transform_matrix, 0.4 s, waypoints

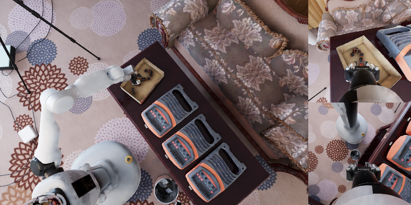R 419 -361 103, 3 6 -100, 80 60 6, 41. L 676 393 37, 49 -11 -87, -23 -97 0, 36. Camera 500 -24 1447, 11 16 -98, 84 -55 0
right matrix: -0.604 0.796 0.029 0.419 0.796 0.602 0.063 -0.361 0.033 0.061 -0.998 0.103; gripper: 0.041
left matrix: 0.843 -0.228 0.488 0.676 -0.198 -0.974 -0.112 0.393 0.501 -0.002 -0.866 0.037; gripper: 0.036

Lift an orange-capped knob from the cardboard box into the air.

right matrix: -0.415 0.879 0.236 0.490 0.889 0.336 0.312 -0.304 0.195 0.340 -0.920 0.158; gripper: 0.040
left matrix: 0.842 -0.229 0.489 0.678 -0.198 -0.973 -0.115 0.392 0.502 0.000 -0.865 0.038; gripper: 0.008
